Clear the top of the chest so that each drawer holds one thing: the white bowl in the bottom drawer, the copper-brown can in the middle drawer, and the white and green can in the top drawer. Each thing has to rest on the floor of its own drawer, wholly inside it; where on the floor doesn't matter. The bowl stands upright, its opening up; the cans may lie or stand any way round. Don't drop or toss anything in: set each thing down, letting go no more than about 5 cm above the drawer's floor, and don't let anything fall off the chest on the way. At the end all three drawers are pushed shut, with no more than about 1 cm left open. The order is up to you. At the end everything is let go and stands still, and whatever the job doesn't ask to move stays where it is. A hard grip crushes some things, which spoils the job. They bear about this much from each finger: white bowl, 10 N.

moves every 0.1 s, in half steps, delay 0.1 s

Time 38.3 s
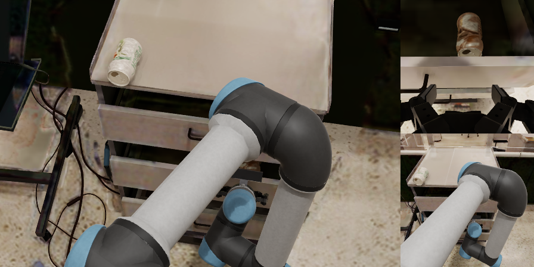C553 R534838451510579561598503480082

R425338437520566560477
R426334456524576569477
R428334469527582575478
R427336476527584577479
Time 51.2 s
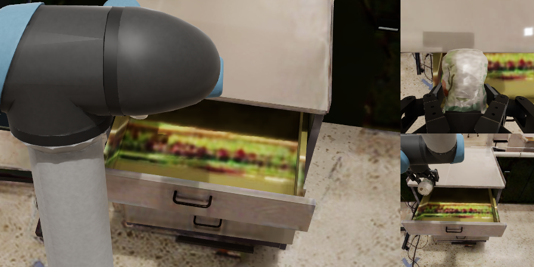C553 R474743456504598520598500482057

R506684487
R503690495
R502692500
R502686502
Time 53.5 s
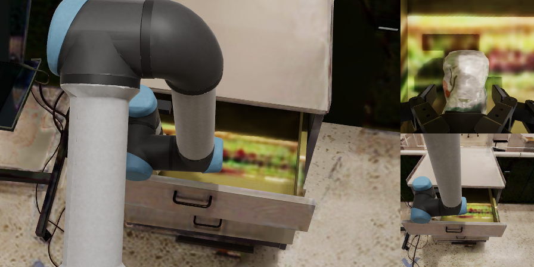C553 R475794455503598520598500482082

R496362474
R487358431
R480364390
R471402347
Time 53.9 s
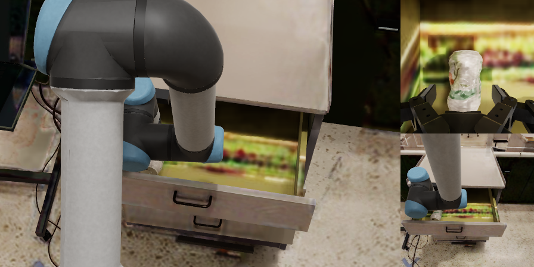C553 R474779450503598520598500482082

R465436313
R465484311
R466520317
R477558374
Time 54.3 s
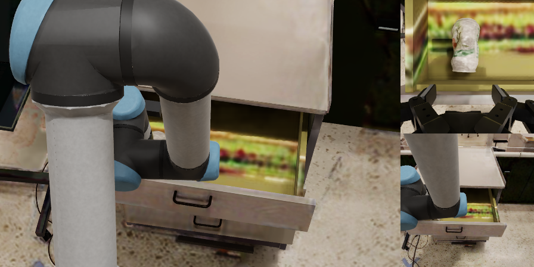C553 R470773427503598520598500482082

R486586427
R496590476502500500500
R502586510
R504562526504500499500
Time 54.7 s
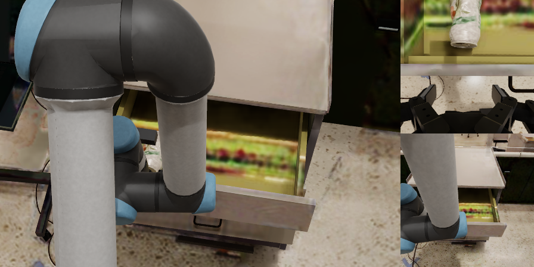C553 R469782421503598520598500482082

R506540534
R506522536506500499500
R508512535
R509506545508500499500
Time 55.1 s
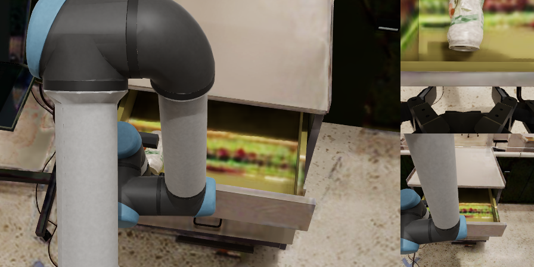C553 R470787425504597522598501482082

R511504553512500496500
R515502581521500494500
R522500606529500493500
R525500628537500492500
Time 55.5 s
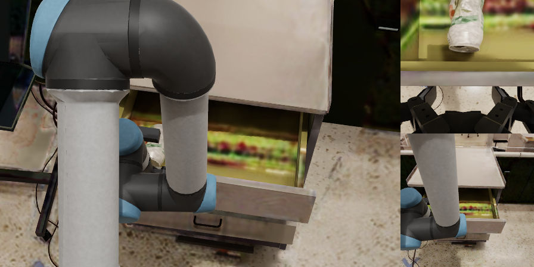C553 R471787434505595529598500482082

R528498643541500493500
R529498651545500492500
R530496655547500492500
R528496647543500493500
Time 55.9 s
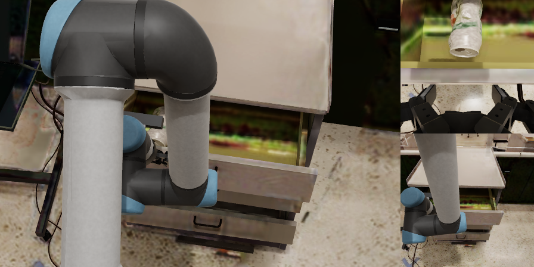C553 R474787450508590544598500482082

R527496639541500491500
R523496616531500493500
R520498594523500494500
R513498569516500497500
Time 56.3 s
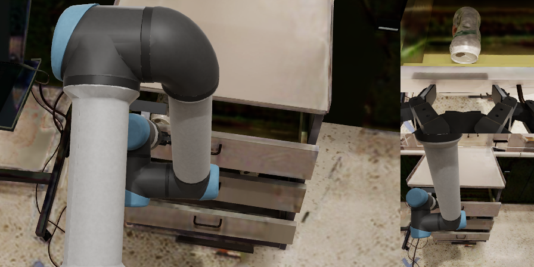C553 R477787466510582557598500483082

R510498549510500498500
R507500531506500499500
R505500517
R504500510
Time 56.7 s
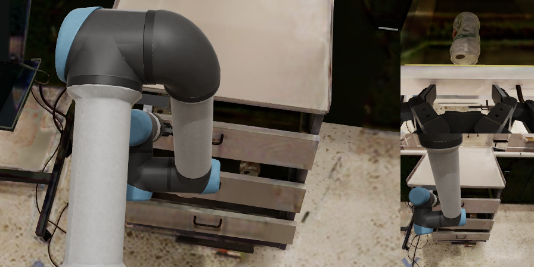C553 R478786471511579560598500483082

R503500504
R502500502
R496490478
R492478453
R488450413
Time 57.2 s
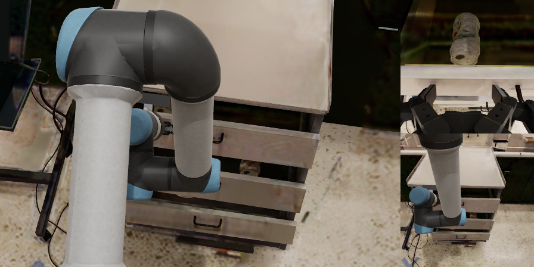C553 R478786470511579560598500483082

R486424377
R500386364496500501500
R515358360492500501500
R531338367488500502500
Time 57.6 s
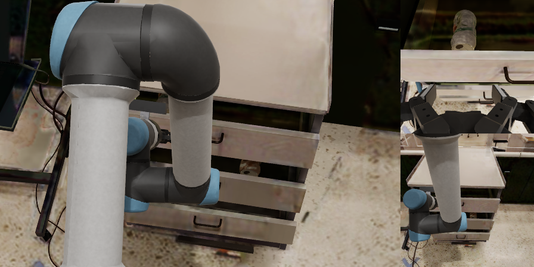C553 R477776457511580560598500483082

R543328377484502503500
R544344395484502503500
R540364410486500502500
R528406435490500504500
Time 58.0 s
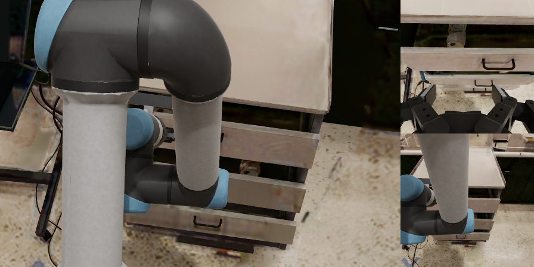C553 R483756444510583555598500482082

R517442457494500503500
R508468474
R504486485
R500494490
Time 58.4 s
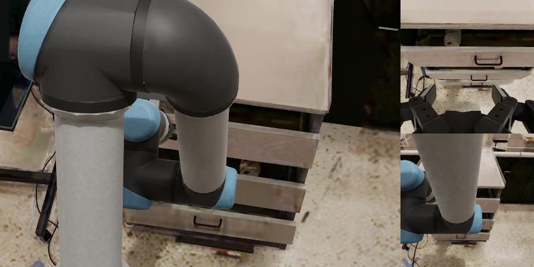C553 R485749439510584553598500482082

R499496492
R499498494
R497500496
hold
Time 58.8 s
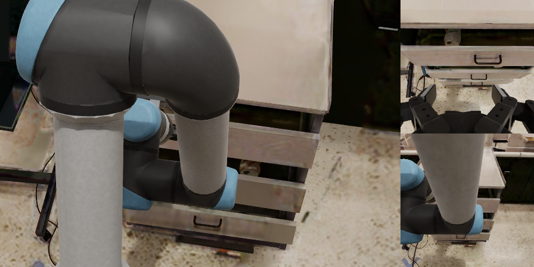C553 R485749438509585553598500482082

hold
hold
hold
hold
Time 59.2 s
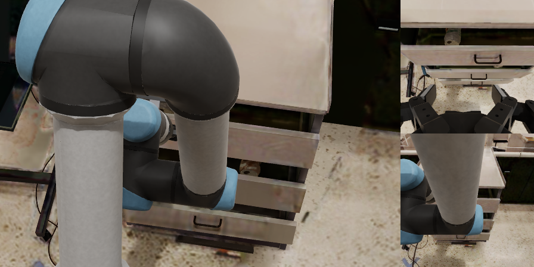C553 R485749438509585553598500482082

hold
hold
hold
hold
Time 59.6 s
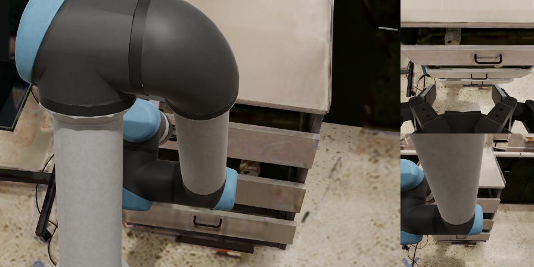C553 R485749438509585552598501482082

hold
hold
hold
hold
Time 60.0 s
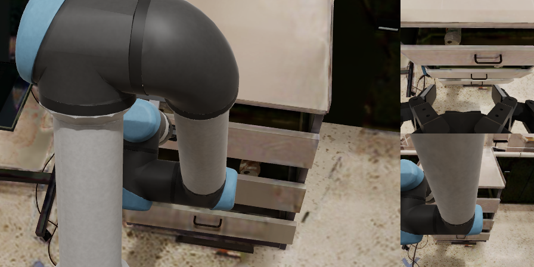C553 R485749438509585553598500482082

done
